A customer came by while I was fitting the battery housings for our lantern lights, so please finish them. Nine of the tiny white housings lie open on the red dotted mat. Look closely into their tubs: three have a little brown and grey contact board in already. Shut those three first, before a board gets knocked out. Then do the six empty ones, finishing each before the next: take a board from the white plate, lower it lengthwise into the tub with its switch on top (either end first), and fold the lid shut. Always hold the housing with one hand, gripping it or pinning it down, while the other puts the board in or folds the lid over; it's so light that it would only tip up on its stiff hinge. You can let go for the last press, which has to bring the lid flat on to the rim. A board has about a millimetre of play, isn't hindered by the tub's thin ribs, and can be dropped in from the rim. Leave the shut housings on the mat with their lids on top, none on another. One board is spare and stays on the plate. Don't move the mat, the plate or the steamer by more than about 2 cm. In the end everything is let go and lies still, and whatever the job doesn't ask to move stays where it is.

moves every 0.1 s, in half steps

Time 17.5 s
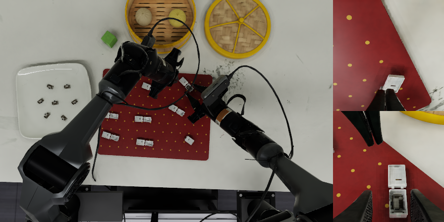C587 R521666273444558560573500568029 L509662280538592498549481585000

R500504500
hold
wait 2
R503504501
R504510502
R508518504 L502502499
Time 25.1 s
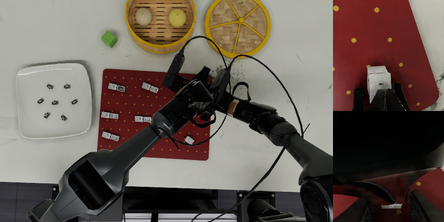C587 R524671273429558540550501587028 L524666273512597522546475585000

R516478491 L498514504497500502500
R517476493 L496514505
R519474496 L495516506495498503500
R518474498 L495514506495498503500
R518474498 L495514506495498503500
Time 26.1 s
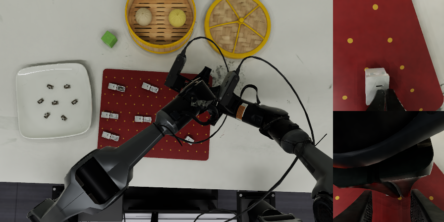C587 R529666270429558539549501587029 L525669274511597521546476585000

R508486502 L491510504
R507488503 L491510504
R507490503 L492508503
R507490503 L494506502
R507490503 L494506502
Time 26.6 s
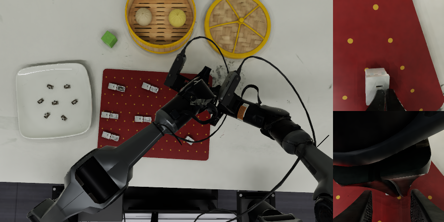C587 R529665270429558539549501587029 L525669274512597520546477586000

R507492503 L494506502
R504496502 L496506501
L496506501
L496506501
L497504499
L497504499
L497504499
L497504499
L497504499
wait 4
L500492500
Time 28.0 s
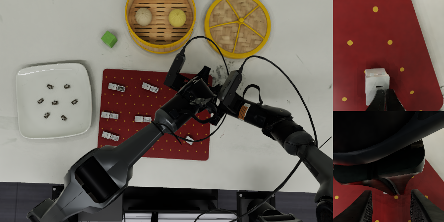C587 R530664270429558540550501587029 L525669274512597520546477586000

L501482502502500499500
L505460504505500494500
L509436506509500489500
L509434506509500489500
L513432505509500489500
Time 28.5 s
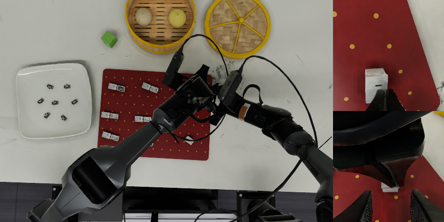C587 R530664270429558540550501587029 L524667275511597520545477586000

R498500501 L499442506507500488500
R496498501 L483450504504500488500
R474494501500496500500 L457454505501498484500
R453490503501494502500 L442456508498496482500
R436486505502490503500 L436456510498494480500
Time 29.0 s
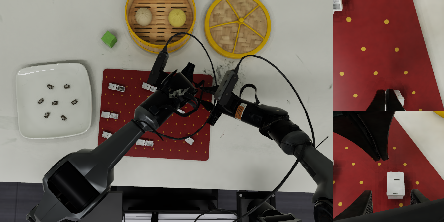C587 R526664270428558539548500588029 L512665274512598515542481589000

R453490506502494503500 L465456509502496482500
R445494508501494504500 L465456509503498483500
R431498509498494504500 L458458509501498484500
R414500513498492504500 L442460508500496483500
R435502508498494504500 L462460512503496483500
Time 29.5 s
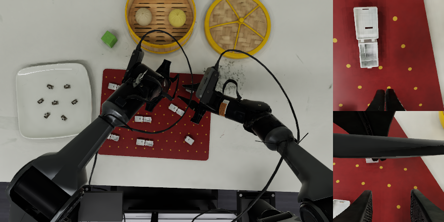C587 R513661271425556535541499591029 L498663274516598509537485592000

R435506508498494504500 L460464513503496483500
R428510508498494504500 L455466512501498484500
R415510510499492503500 L442468511500496483500
R436510505497494502500 L460468513503496486500
R434510506497494502500 L459470514504496488500
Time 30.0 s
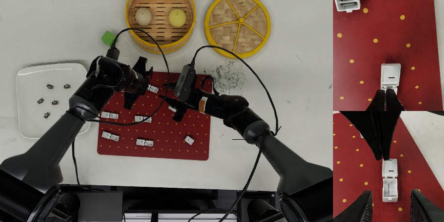C587 R499662272422555530536499593029 L485663275521598503532490594000

R428510508498492504500 L451474514504496488500
R415512510499490503500 L437478511501496487500
R435510504498492501500 L456476513504496488500
R436512503498492501500 L455478512504498488500
R432514503498490501500 L449480511502498489500
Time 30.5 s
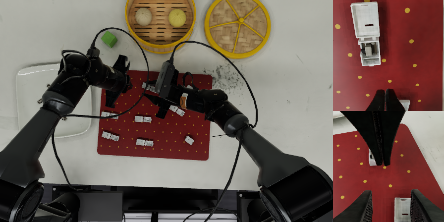C587 R486662274419553526531500595029 L472665276526596499528493596000

R421516505498490501500 L439484510501496487500
R440516500498492501500 L455480512503496491500
R451518500500494500500 L461480510503498491500
R461520500500494500500 L466480511504498492500
R462518502 L468482510503498493500
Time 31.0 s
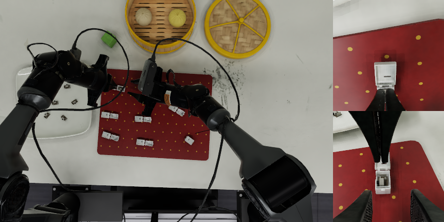C587 R475664275418552523526500596029 L461666276531595496525496597000

R466518499500496500500 L469482512503498493500
R470516499497496499500 L477484509504498495500
R474514498 L484486509504500495500
R480514499497496499500 L490486510505500497500
R484514499 L491486508
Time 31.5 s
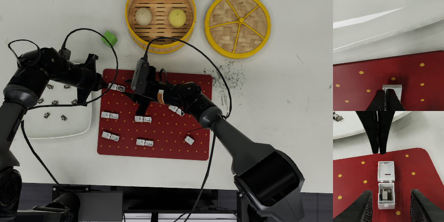C587 R471665276417552521525500597029 L454666276533594494523498597000

R486514497 L492486510505498497500
R488512496 L492486510505498497500
R487512495 L492486510
R488510496 L497486509
R491510497 L504484509506500498500
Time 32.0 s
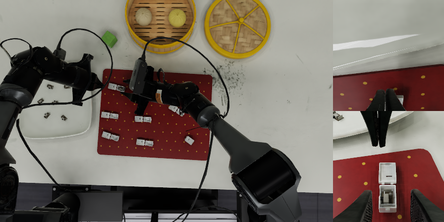C587 R469666275417552520524500597029 L451667277534594493522499597000

R493510497 L508484509506500498500
R493510497 L508484509506500498500
R493508497 L510482510506500498500
R496508498 L510482510508500497500
R497504499 L508482509506500498500
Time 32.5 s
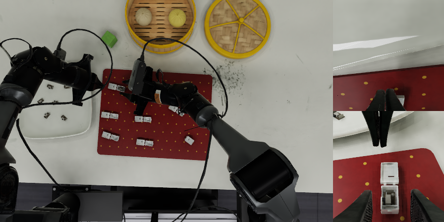C587 R469667275417552520523500597029 L451667276534594493522499598000

L507484510506500498500
L504486509
L502492506
L502496503
hold
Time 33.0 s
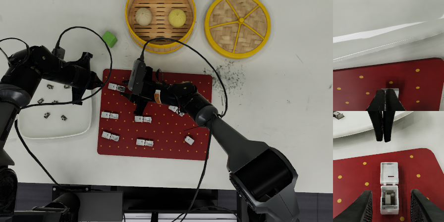C587 R469667275417552520523500597029 L452665277535594495522497598000

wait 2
R499506498
R499510498 L501502502
R497520499 L501504502501502497500
R497524499501502502500 L501506502
R497520499 L503508501499502496500
R498514501 L501512502497500495500
